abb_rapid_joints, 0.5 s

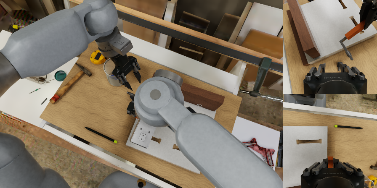R joints -95 -81 97 96 49 24 -65, 332 107 502, 10 24 -97, -6 97 23, 14. L joints 94 59 -50 -86 -76 -7 78, 445 170 456, -10 -41 -91, -94 33 -5, 41. Camera 167 18 1161, 34 15 -93, 42 -91 0
T_ROB_R: MoveAbsJ [-94.9,-80.7,97.1,96.2,48.6,24.0,-64.9], vmax, fine, tool0;
T_ROB_R: g_MoveTo 13.9;
T_ROB_L: MoveAbsJ [94.3,59.3,-49.6,-86.0,-76.1,-7.2,77.8], vmax, fine, tool0;
T_ROB_L: g_MoveTo 41.2;

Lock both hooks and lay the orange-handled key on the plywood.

T_ROB_R: MoveAbsJ [-97.3,-79.7,103.6,104.6,28.6,27.0,-54.4], vmax, fine, tool0;
T_ROB_R: g_MoveTo 7.2;
T_ROB_L: MoveAbsJ [90.8,67.5,-49.2,-90.2,-69.4,-10.9,78.1], vmax, fine, tool0;
T_ROB_L: g_MoveTo 41.0;
